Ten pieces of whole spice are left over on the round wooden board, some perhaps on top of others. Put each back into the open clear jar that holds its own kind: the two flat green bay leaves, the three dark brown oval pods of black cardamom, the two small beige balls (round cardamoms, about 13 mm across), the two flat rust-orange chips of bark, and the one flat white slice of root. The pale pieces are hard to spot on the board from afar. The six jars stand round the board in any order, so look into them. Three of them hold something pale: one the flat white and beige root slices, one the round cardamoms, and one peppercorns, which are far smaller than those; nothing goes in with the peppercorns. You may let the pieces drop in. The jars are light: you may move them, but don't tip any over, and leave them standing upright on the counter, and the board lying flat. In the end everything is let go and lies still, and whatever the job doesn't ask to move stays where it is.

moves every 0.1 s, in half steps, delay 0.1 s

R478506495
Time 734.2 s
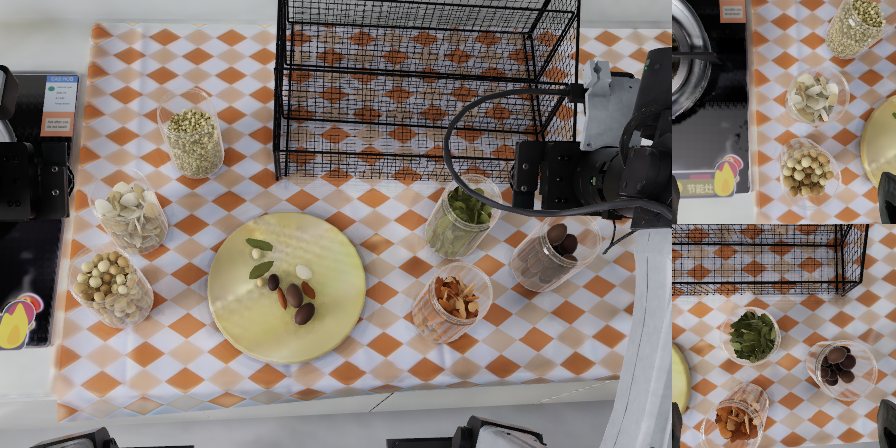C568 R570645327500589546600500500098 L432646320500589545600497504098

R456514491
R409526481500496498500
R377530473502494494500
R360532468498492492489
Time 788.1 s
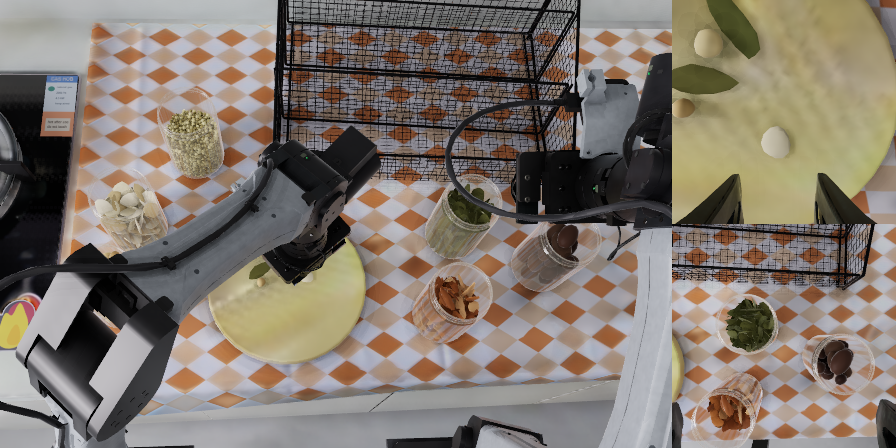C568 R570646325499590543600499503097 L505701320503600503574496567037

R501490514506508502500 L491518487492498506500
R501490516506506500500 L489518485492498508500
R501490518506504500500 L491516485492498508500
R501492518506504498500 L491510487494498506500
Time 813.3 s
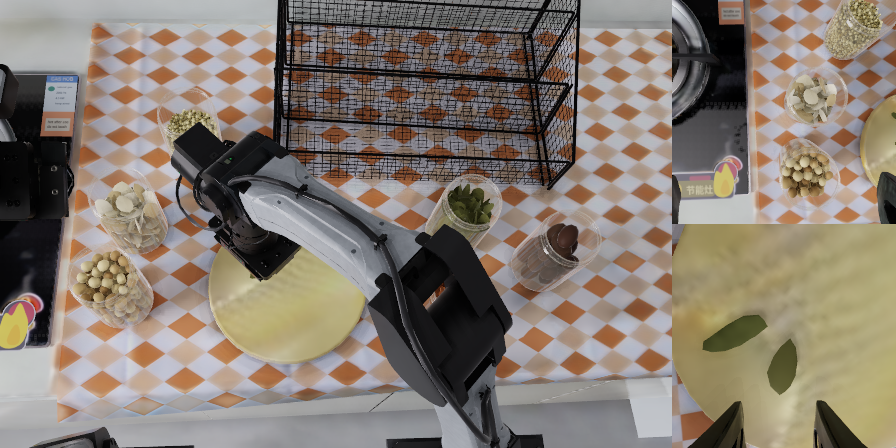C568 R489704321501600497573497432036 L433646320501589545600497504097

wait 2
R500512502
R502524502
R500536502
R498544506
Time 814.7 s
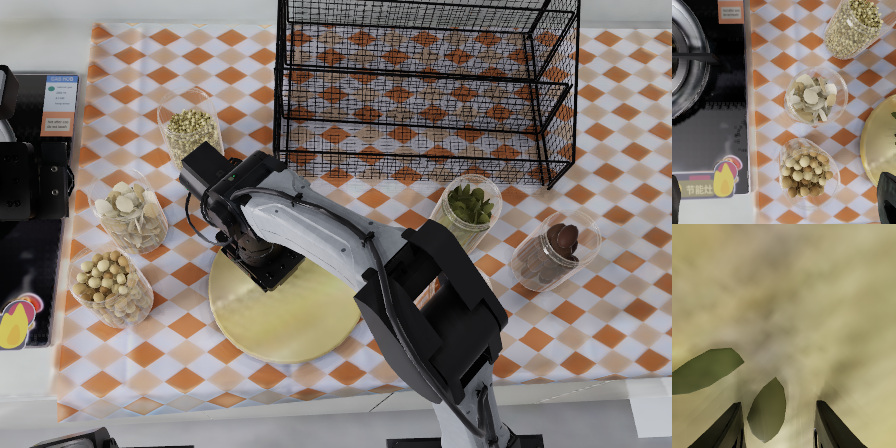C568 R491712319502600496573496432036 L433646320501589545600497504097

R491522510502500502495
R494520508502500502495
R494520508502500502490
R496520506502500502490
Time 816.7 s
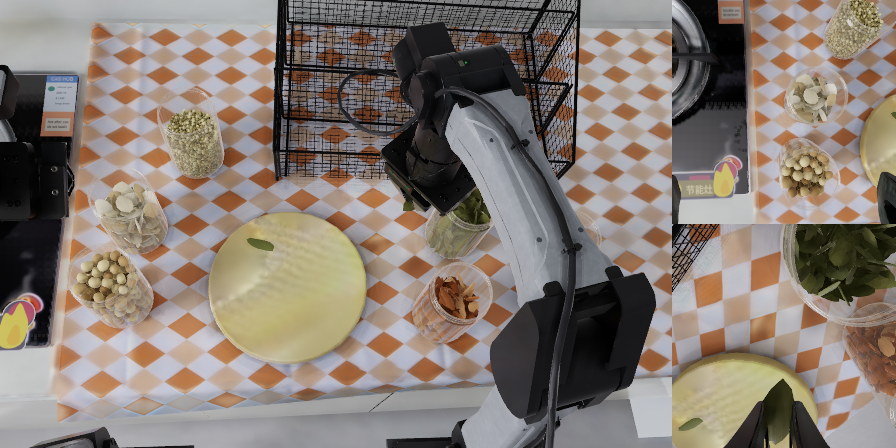C568 R546679335501600497568497427014 L433646320501589545600497504097

R585500523512482503500
R553508519512482503500
R519498517512484503500
R505488518514488503500
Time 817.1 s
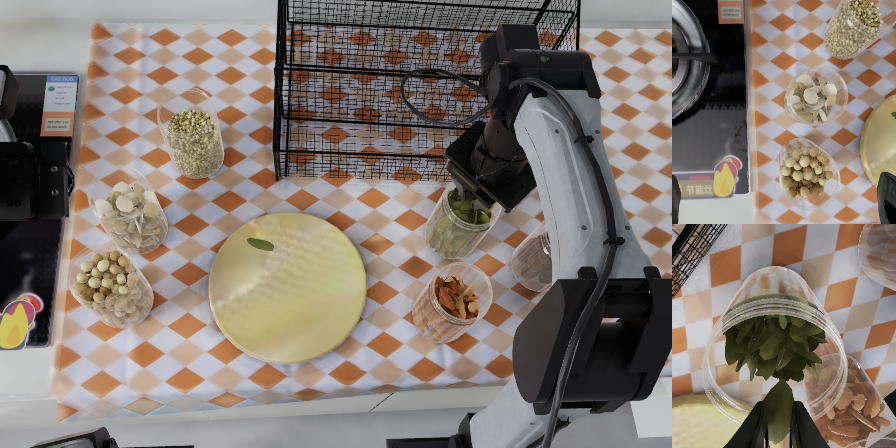C568 R558683336501600496571496430014 L433646320501589545600497504098

R497482516514492503500
R497482514512494503500
R497482510510496503500
R497482510510498503500
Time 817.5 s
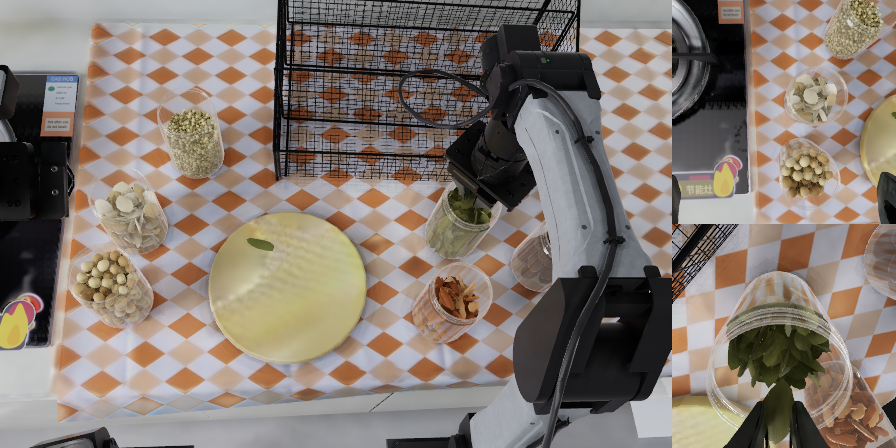C568 R558683337501600498573497432014 L433646320501589545600497504098

R497482510510498503500
R498482508510500503500
R498484506508500502500
R498488504506500502500
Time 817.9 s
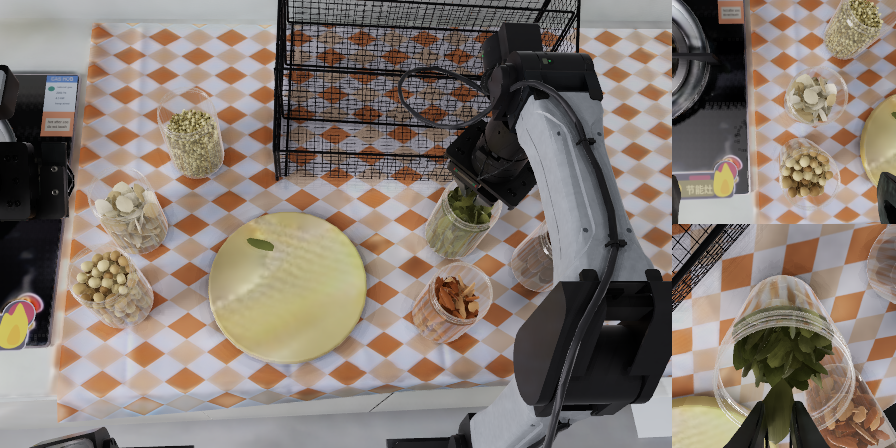C568 R558681337501600501574500433014 L433646320501589545600497504098

R498494504
hold
hold
hold
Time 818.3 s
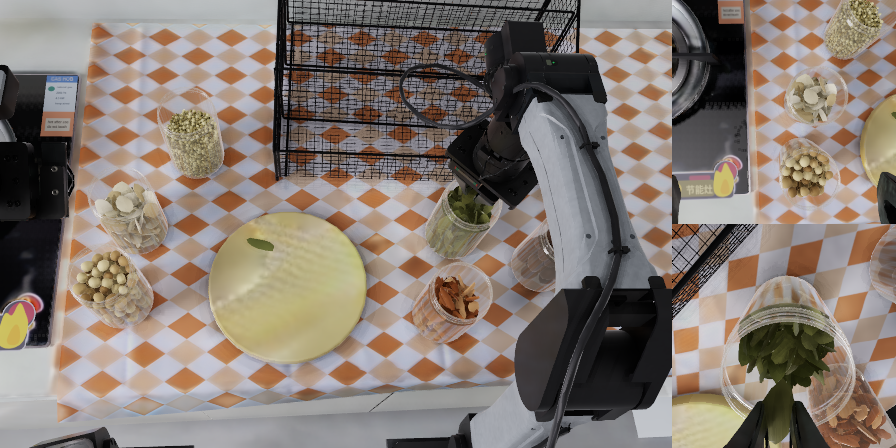C568 R558680338500600502574501433014 L433646320501589545600497504098

hold
hold
hold
hold
R500502500498500500514
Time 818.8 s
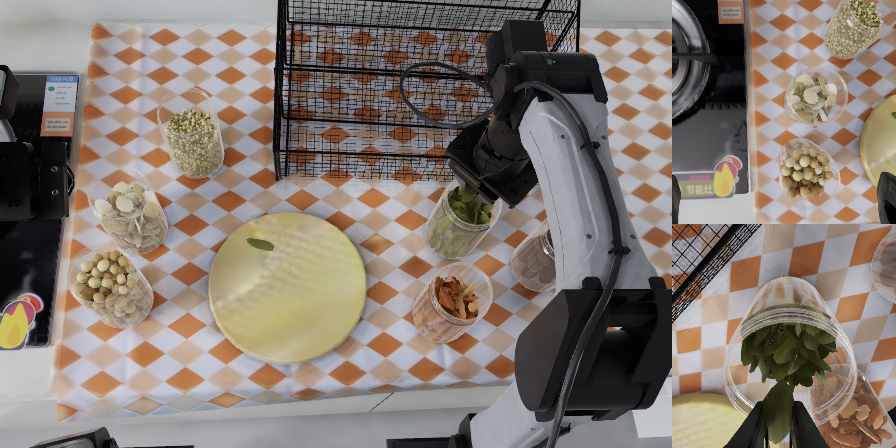C568 R558680338500600502574502433014 L433646320501589545600497504098

R500502500498500500513
R500500500498500500509
R500500498
R488498495
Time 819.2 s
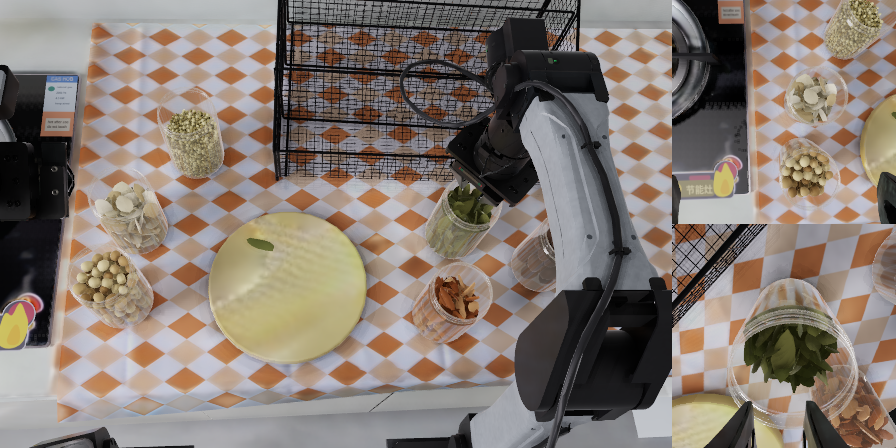C568 R558679338500600504574502433026 L433646320501589545600497504098

R474498493
R447496487496490500500
R423496486496478500500
R405496483496458498500
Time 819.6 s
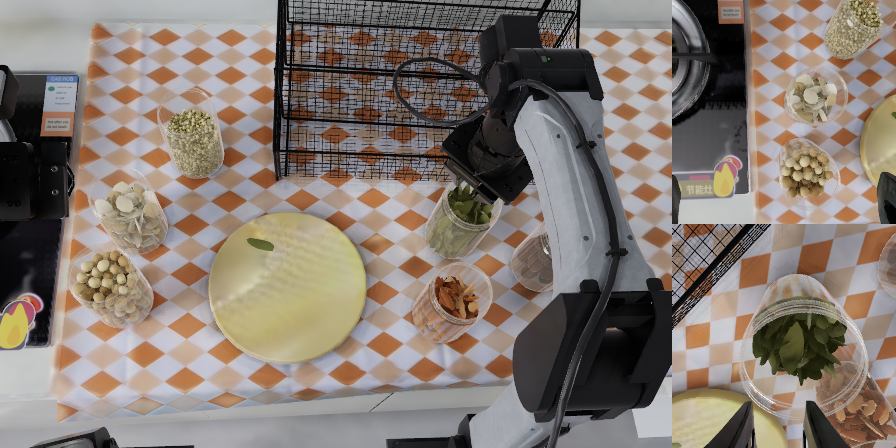C568 R552679338500600504577502437026 L433646320501589545600497504098

R403496482496446496500
R403502482494432496508
R405510483494422494508
R407520485492410492505
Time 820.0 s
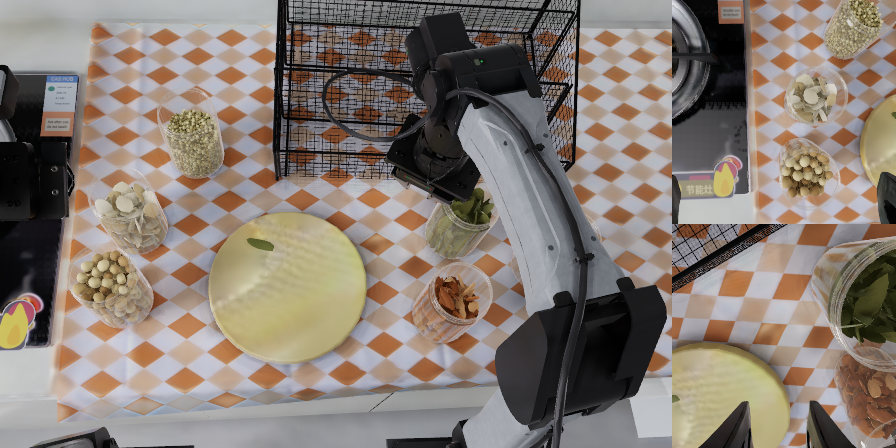C568 R536676336499600505593503464033 L433646320501589545600497504098

R409528483491402489500
R409530485493396490500
R409532485493392490500
R411536485494390492500
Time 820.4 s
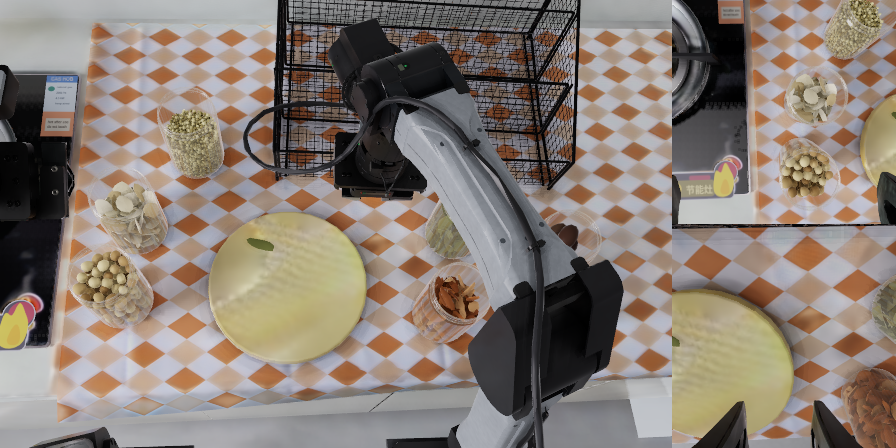C568 R520679334499600503599500513034 L433646320501589545600497504098

R411538487494390492500
R413544487494392492500
R410548491494396494500
R412558491496404496500
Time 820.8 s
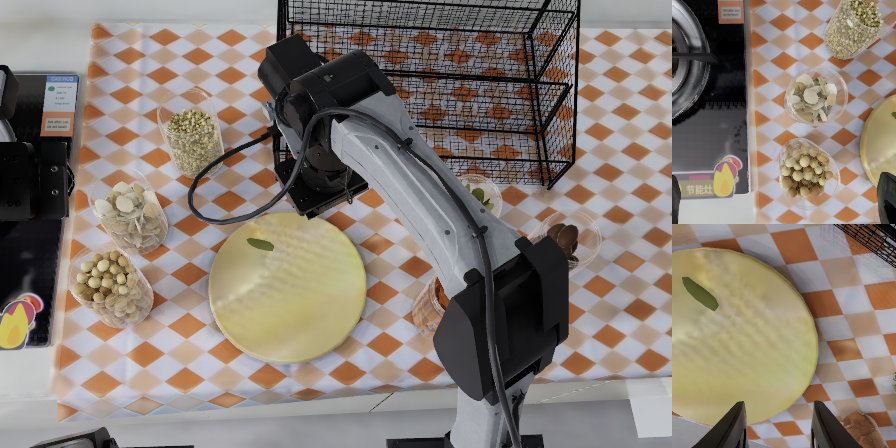C568 R505684332500600501579499562034 L433646320501589545600497504098

R416564491496412496500
R424572492496424496500
R430576494498436498500
R446576497498458498500
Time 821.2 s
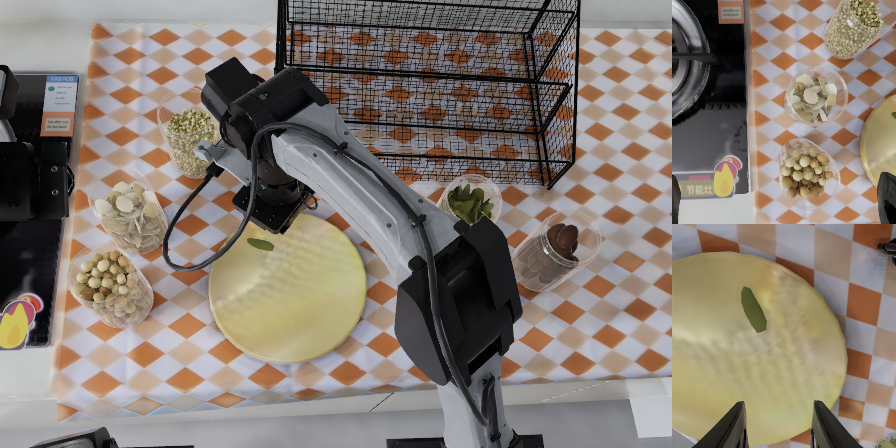C568 R494693331502600499549500587034 L433646320501589545600497504098

R462574498500474500500
R478564495498486498500
R490558491496492496500
R492544492496494496500
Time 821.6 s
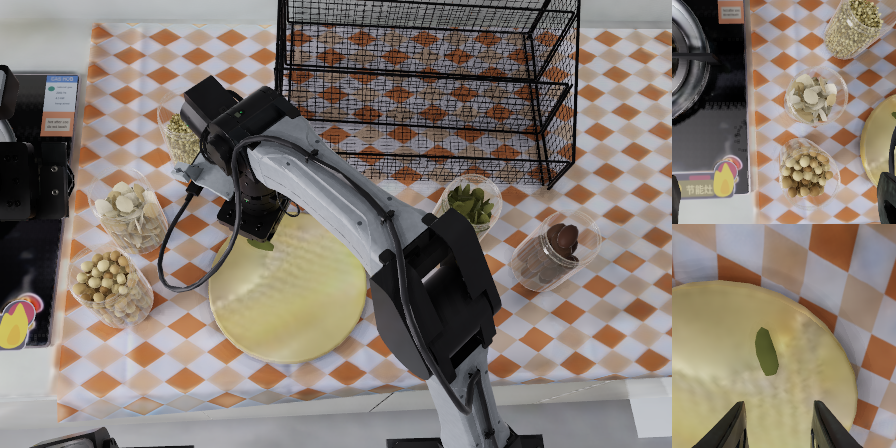C568 R490699332500600501541499591034 L433646320501589545600497504098

R495536488496496496500
R497532486494496496500
R499532484494496494500
R499530484494496494500
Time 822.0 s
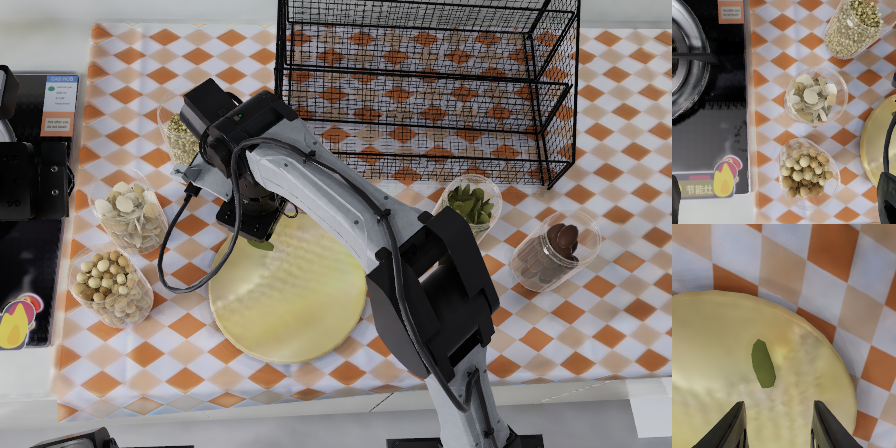C568 R489700333499600502540498591034 L433646320501589545600497504098

R499530484494496494500
R501526486494496494500
R502516492
R502506498
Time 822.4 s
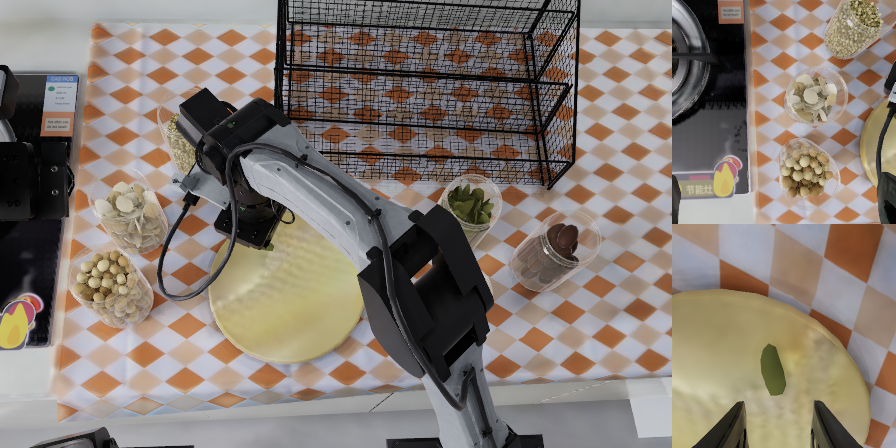C568 R489704330502600500539500592034 L433646320501589545600497504098

hold
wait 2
R500510498
R498522494
R498536492
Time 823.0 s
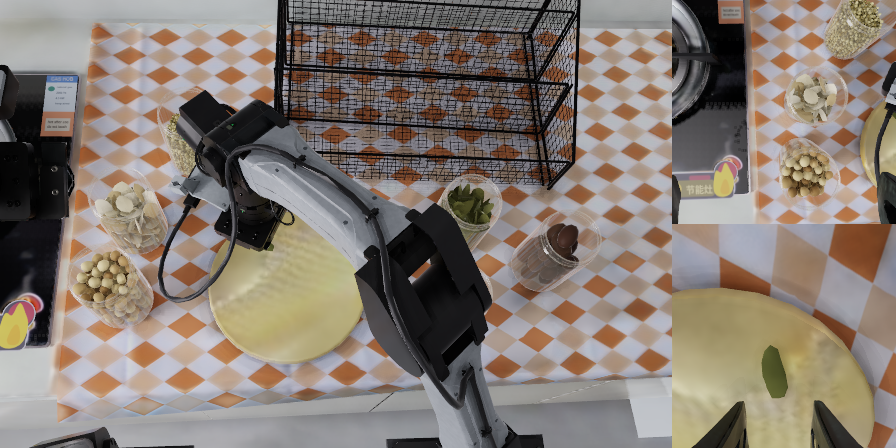C568 R489706330502600499538500592034 L433646320501589545600497504098

R496540494
R494532500
R492524504
R494516506
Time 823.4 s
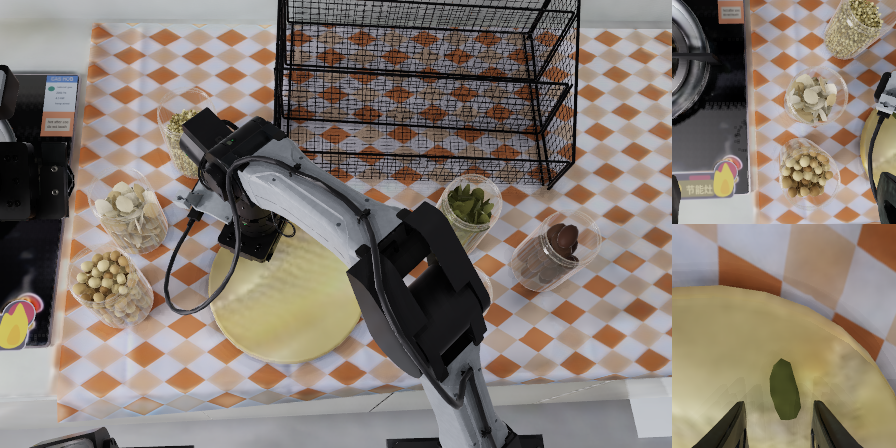C568 R489711329503600499538500593034 L433646320501589545600497504098

R496514506
R498514504
R498516502
R500518502
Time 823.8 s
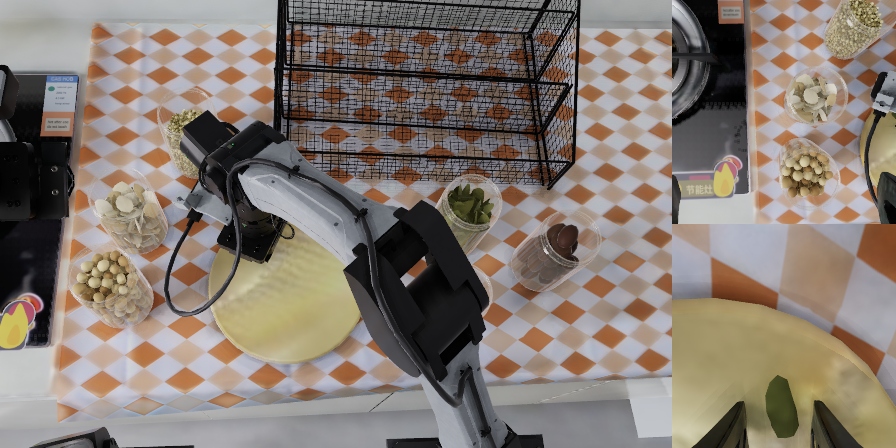C568 R489713329502600499538500593034 L433646320501589545600497504098

R500520500
R502520500498504500495
R502520500498504500495
R502520498498504500490
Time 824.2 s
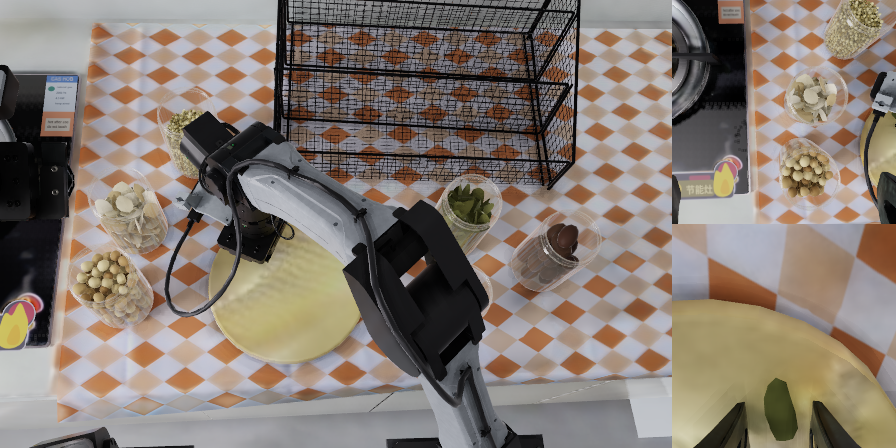C568 R489713329502600500538499593030 L433646320501589545600497504098

R502518498498502500490
R502518496498502500490
R502516498498504500490
R504514496498504498490
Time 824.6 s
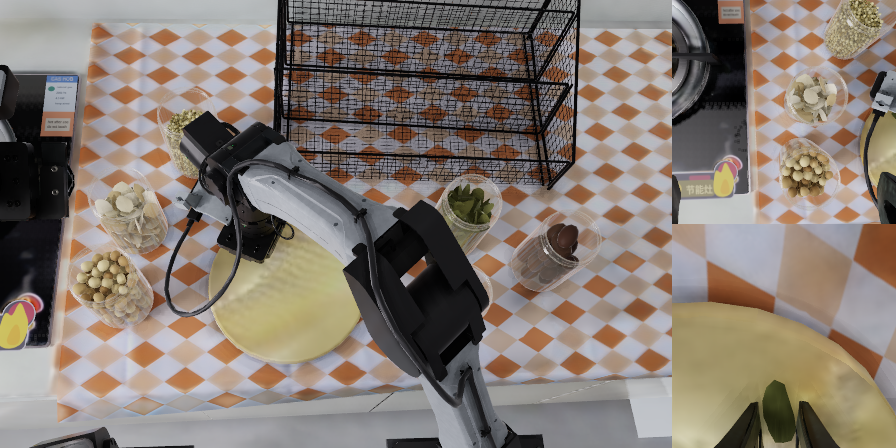C568 R489713330501600501538499593016 L433646320501589545600497504098

R504510496496504498492
R506494496496502498493
R508476498498502498495
R526438501498504498495
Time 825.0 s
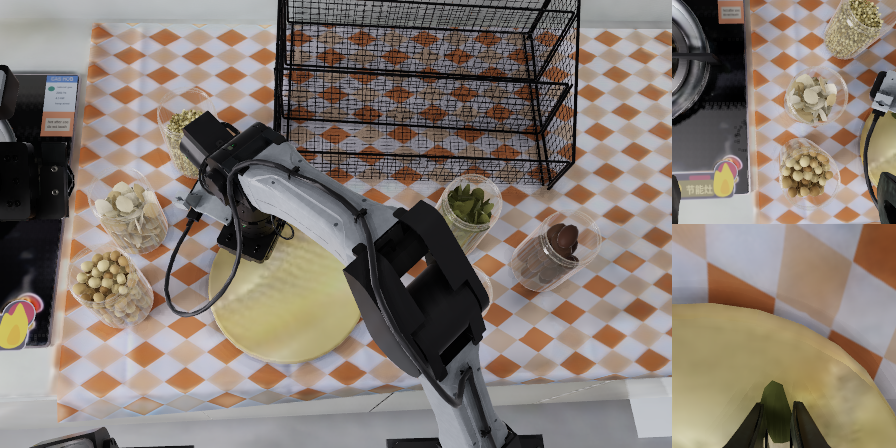C568 R489713329502600500538499593015 L433646320501589545600497504098

R542400504498504500505
R567368512502502502500
R593346515506502504500
R619346515508502504500
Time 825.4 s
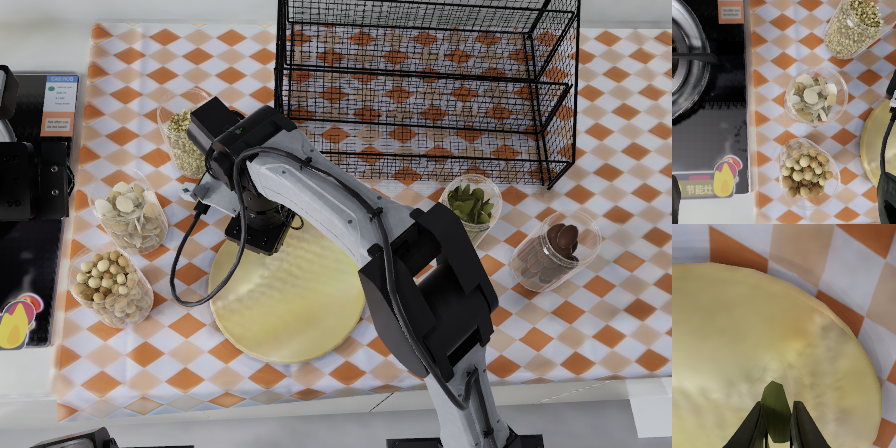C568 R496701331503600499538500592015 L433646320501589545600497504098

R630358511508500502500
R640382506506498500500
R644400506504496498500
R650416507504494498500
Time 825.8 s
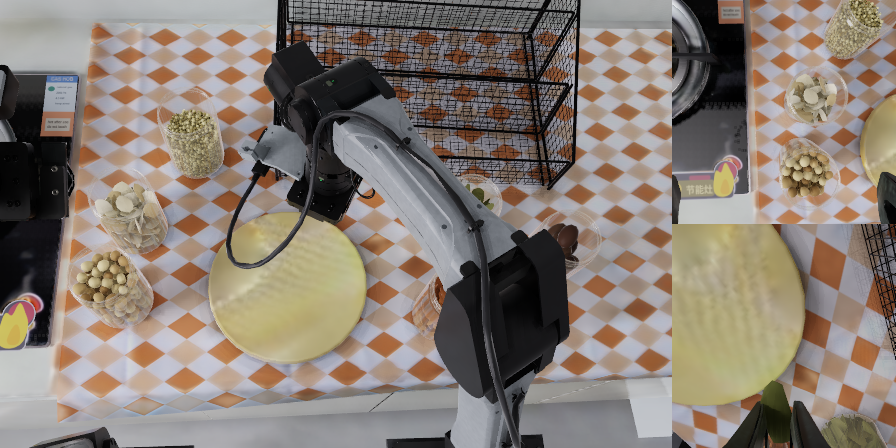C568 R516684335501600502541498591015 L433646320501589545600497504098

R652426505504492500500
R652446505504492500500
R652462505504490500500
R636490502502490500500
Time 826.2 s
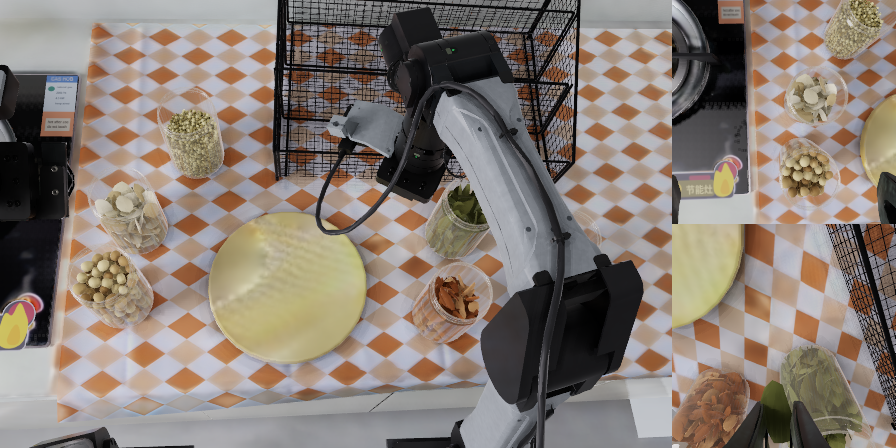C568 R542677338502600503543496590015 L433646320501589545600497504098

R618510497502488500500
R580516497504488502500
R552510503508488502500
R524494507510492503500
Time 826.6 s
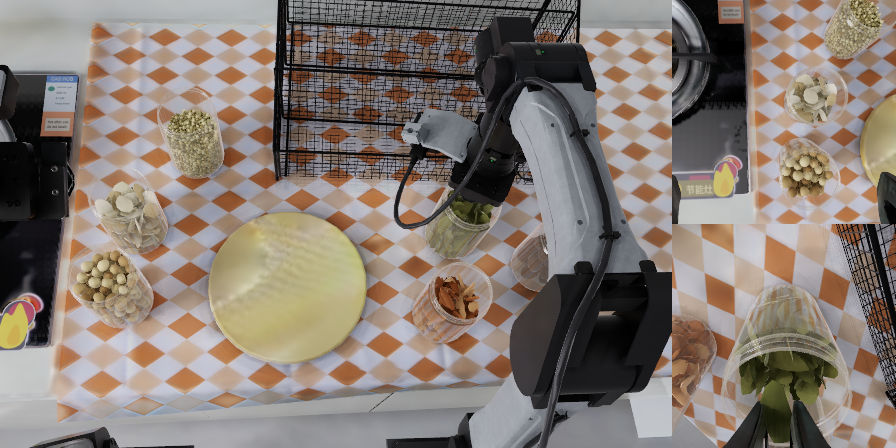C568 R559682338502600499541500591015 L433646320501589545600497504098

R508484506512494503500
R502480502510496503500
R500480498508498502500
R500478496508500504500
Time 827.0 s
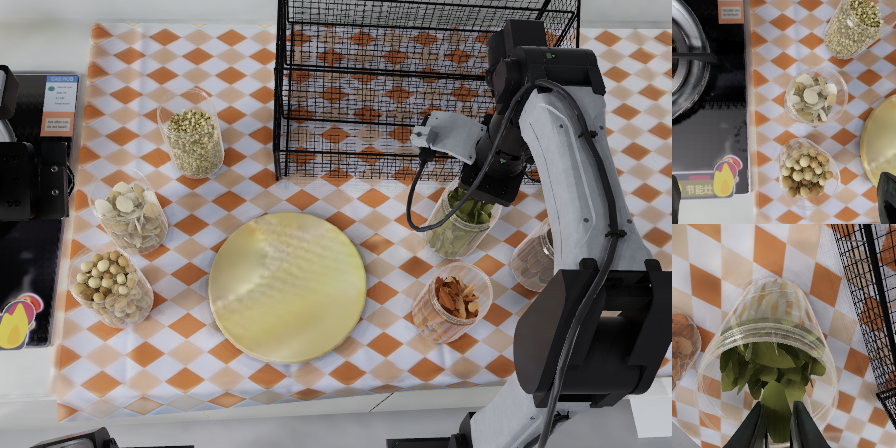C568 R560683339502600501538498592015 L433646320501589545600497504098

R500478496506502504500
R498482496506502504500
R496488496
R498494498
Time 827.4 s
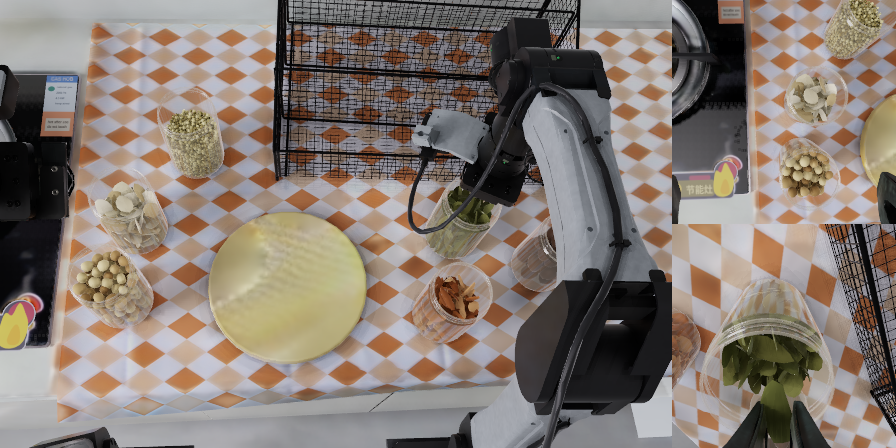C568 R559680339502600504538495592015 L433646320501589545600497504098

hold
hold
hold
hold
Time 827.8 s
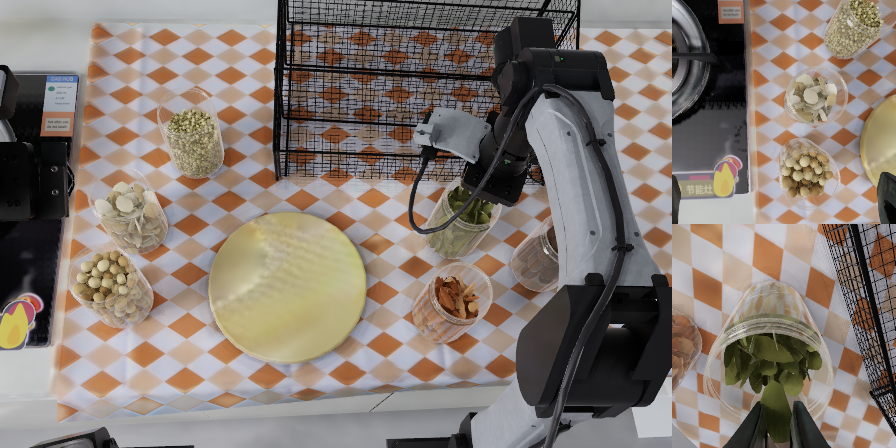C568 R559680339500600505538496592015 L433646320501589545600497504098

hold
hold
hold
hold
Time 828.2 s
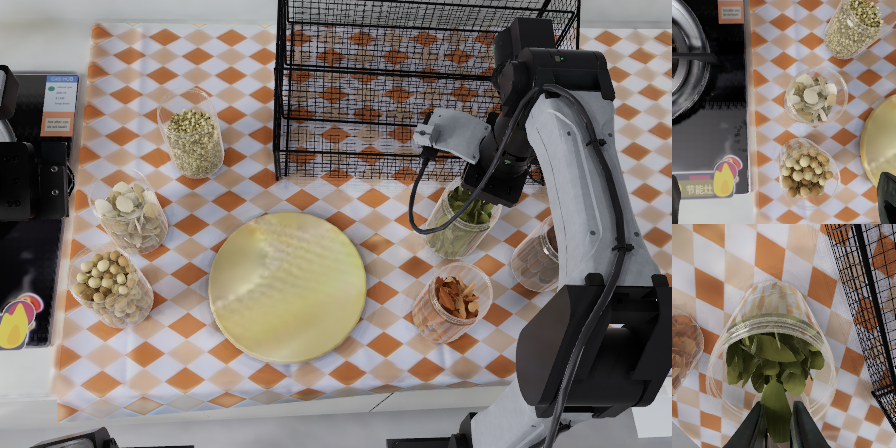C568 R559680338500600504538496592015 L433646320501589545600497504098

R500500502500500498514
R500500502500500498513
R502498502500500498509
R502496502
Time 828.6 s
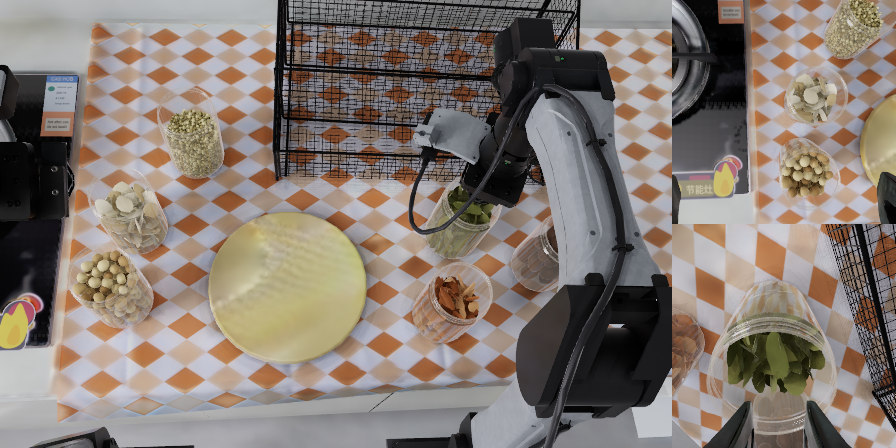C568 R559680338500600504538496592027 L433646320501589545600497504098

R502486500502504500500
R506480496504508500500
R511462491510524501500
R515444485516540503500
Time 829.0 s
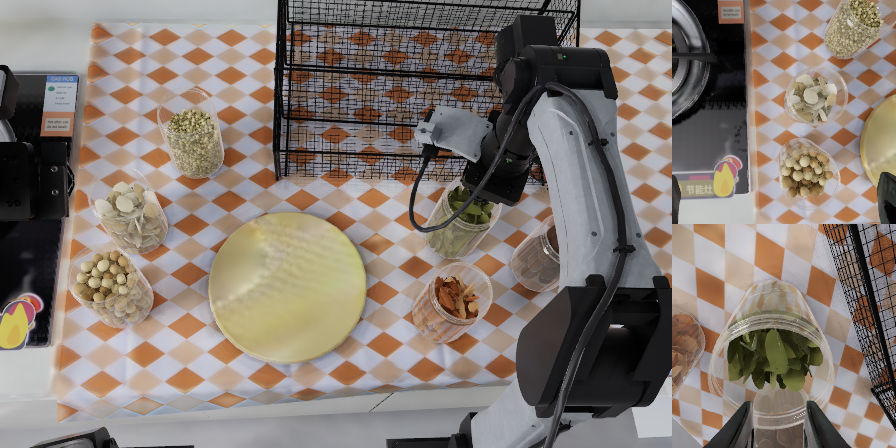C568 R560679338500600504541496591027 L433646320501589545600497504098

R517426479524558505508
R517416477530570508508
R517418477533580514521
R519424479533586520517
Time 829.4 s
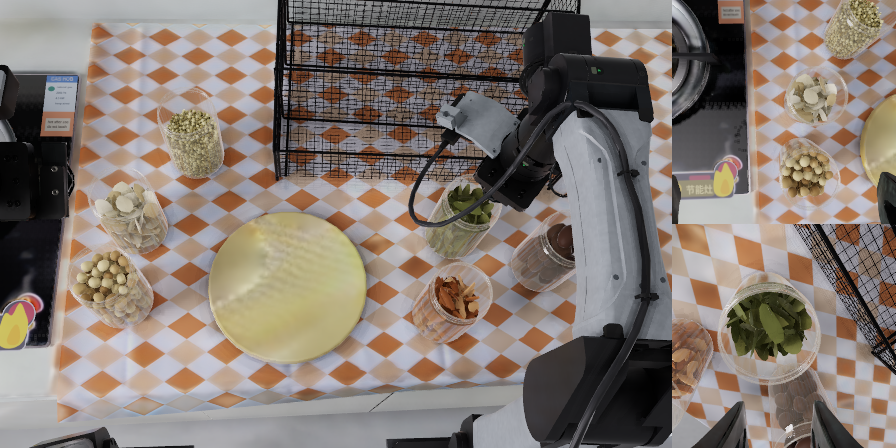C568 R563667335501598517566486574042 L433646320501589545600497504098

R519430479535590526528
R517436479532590530520
R517438481532584532528
R517438485532580534518
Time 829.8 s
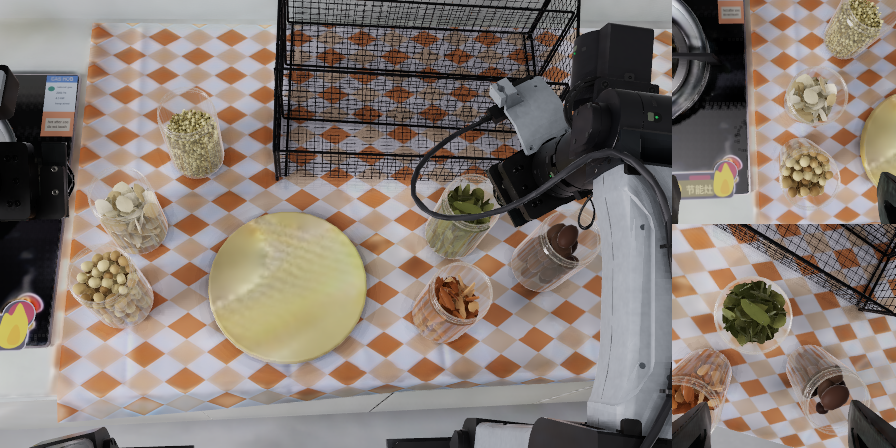C568 R566655329501594533592486536077 L433646320501589545600497504098

R517444489526566532519
R514448493522554527510
R510456499519536519508
R506462500515524513500
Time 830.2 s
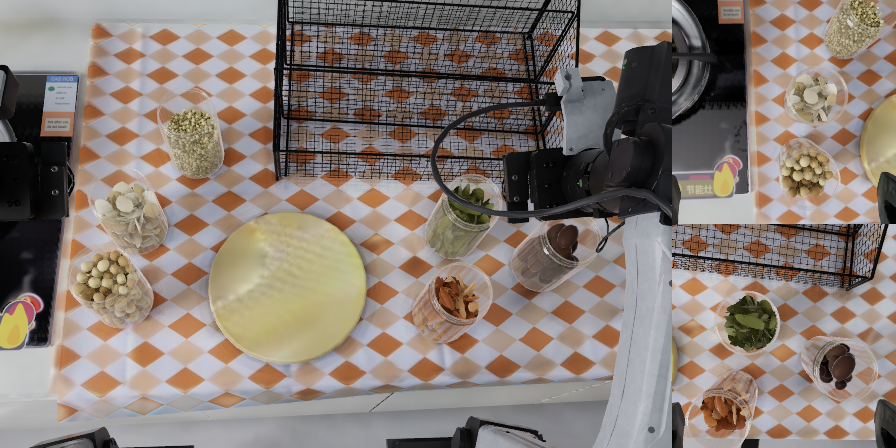C568 R570648326501591541600496506096 L433646320501589545600497504098

R502474502512512509500
R502480506510508505500
R500486508508504502500
R500488508508502500500
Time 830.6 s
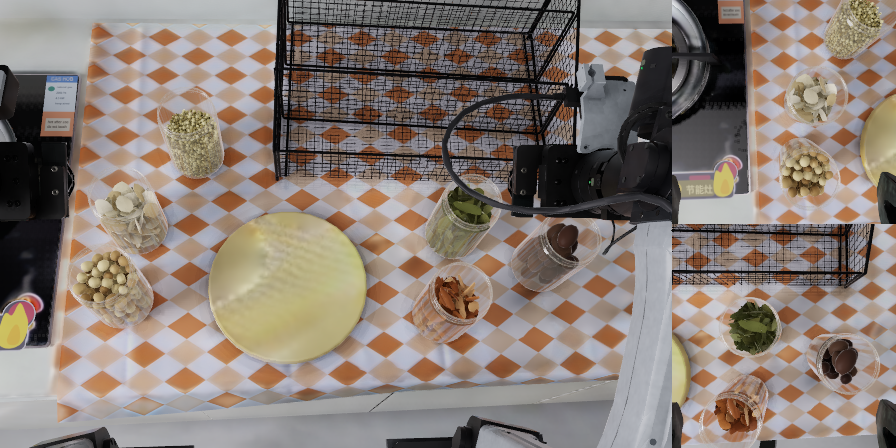C568 R570646325500591542600500501097 L433646320501589545600497504098

R501486510510502501500
R501488510510502499500
R501488510510502499500
R501488510508500498500
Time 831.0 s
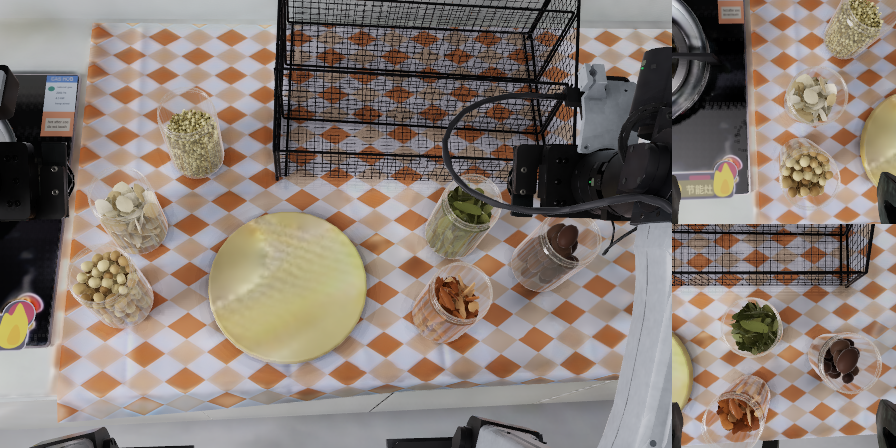C568 R570646326500590544600500501097 L433646320501589545600497504098

R502494508
R502498506
R502500506
hold
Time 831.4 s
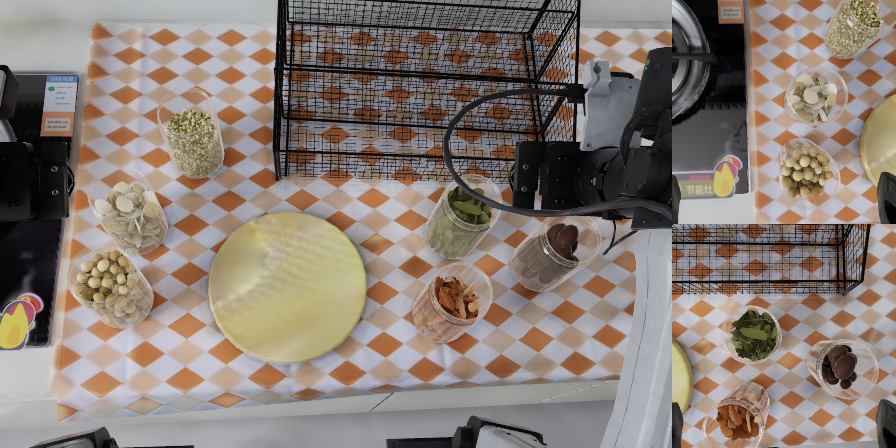C568 R570645326500589546600500500097 L433646320501589545600497504098

hold
hold
hold
hold
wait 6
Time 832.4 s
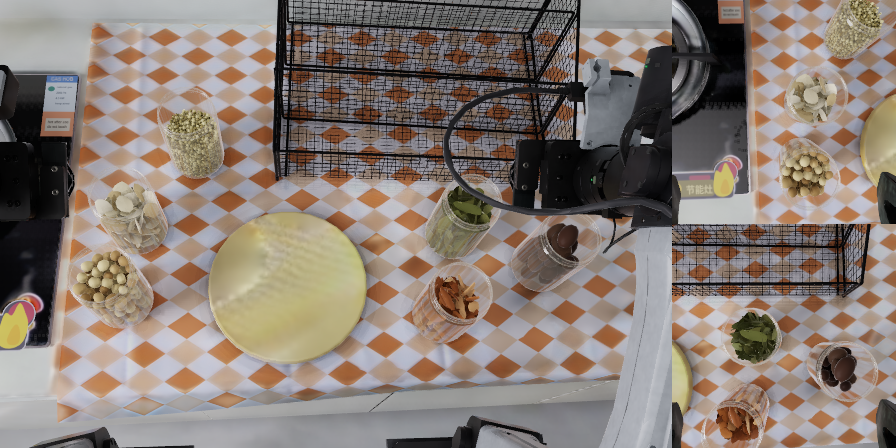C568 R570645327500589546600500501097 L433646320501589545600497504098

hold
hold
hold
hold
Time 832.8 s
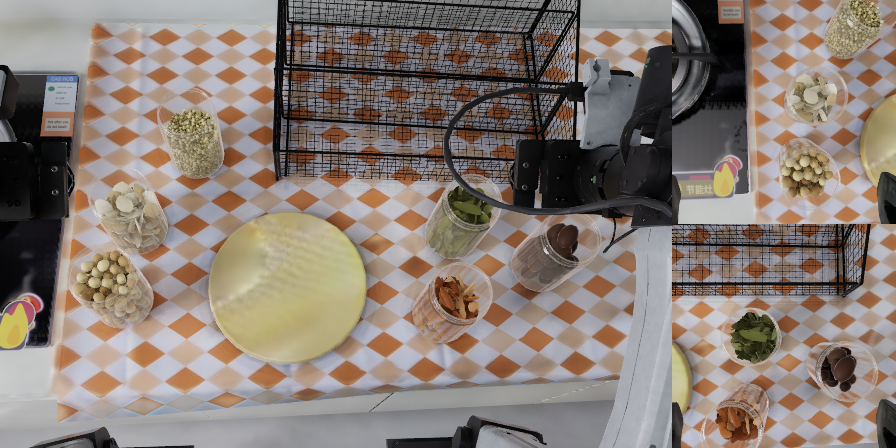C568 R570645327500589546600500501097 L433646320501589545600497504098

done
